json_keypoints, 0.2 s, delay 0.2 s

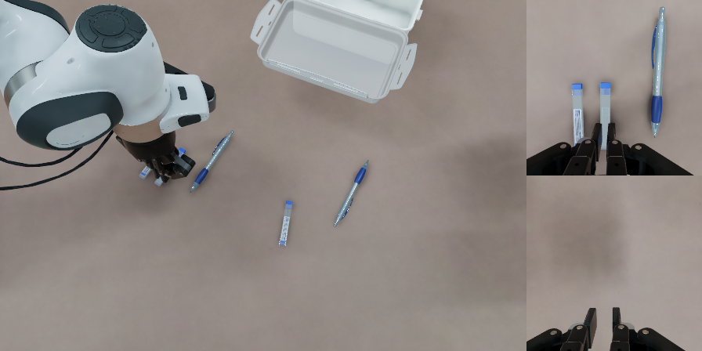R 440 -485 122, 0 0 -100, 99 14 0, 21. L 377 153 15, 0 0 -100, -50 -87 0, 10. Camera 0 -3 799, 43 -1 -90, 0 -100 1
{"right": {"points": [439.9, -485.7, 242.0, 419.5, -488.3, 122.1, 459.7, -482.5, 122.0]}, "left": {"points": [377.4, 152.5, 135.1, 369.9, 139.6, 15.1, 384.8, 165.4, 15.1]}}

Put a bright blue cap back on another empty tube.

{"right": {"points": [438.4, -485.6, 241.9, 417.8, -487.9, 122.0, 457.8, -482.2, 121.8]}, "left": {"points": [376.7, 153.7, 136.2, 365.2, 134.5, 16.2, 387.5, 173.3, 16.3]}}
